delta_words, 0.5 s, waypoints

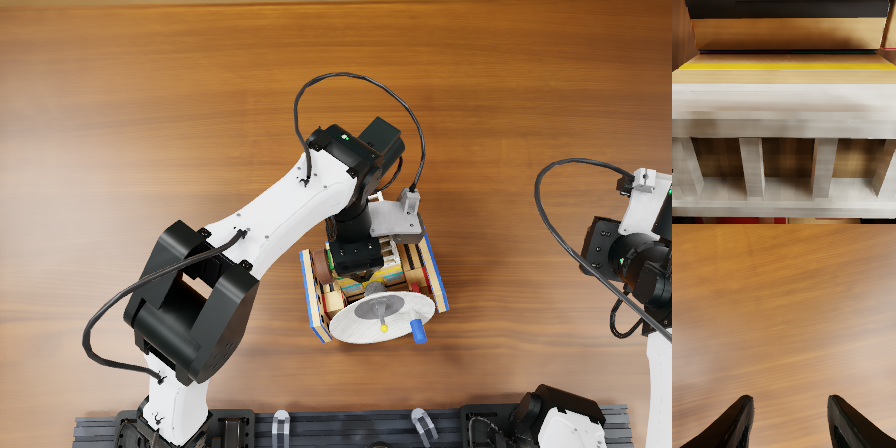R 348 707 209, 11 86 49, 97 0 -23, 38. L 32 824 214, 16 95 -26, 16 -29 -94, 63. Camera 903, 0 95 31, 100 0 0

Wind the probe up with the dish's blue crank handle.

R down 1 tipaway 0 open 1 L left 1 tipaway 0 open 14
